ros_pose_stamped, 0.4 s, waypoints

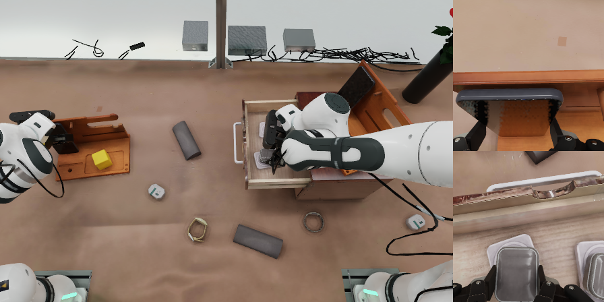R 438 -171 141, 6 31 -95, 98 -18 0, 52. L 524 597 99, 50 7 -86, 13 -99 0, 79. Camera 14 7 1021, 45 -3 -89, -1 -100 2
right_pose: {position: {x: 0.4375, y: -0.1706, z: 0.1415}, orientation: {x: -0.757, y: -0.634, z: -0.125, w: 0.102}}
right_gripper: {position: 0.0516}
left_pose: {position: {x: 0.5244, y: 0.5971, z: 0.0985}, orientation: {x: -0.964, y: -0.064, z: -0.259, w: 0.018}}
left_gripper: {position: 0.0793}

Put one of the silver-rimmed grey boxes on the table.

right_pose: {position: {x: 0.4351, y: -0.1765, z: 0.1872}, orientation: {x: -0.740, y: -0.653, z: -0.123, w: 0.106}}
right_gripper: {position: 0.0118}
left_pose: {position: {x: 0.5240, y: 0.5964, z: 0.0990}, orientation: {x: -0.965, y: -0.063, z: -0.255, w: 0.020}}
left_gripper: {position: 0.0884}
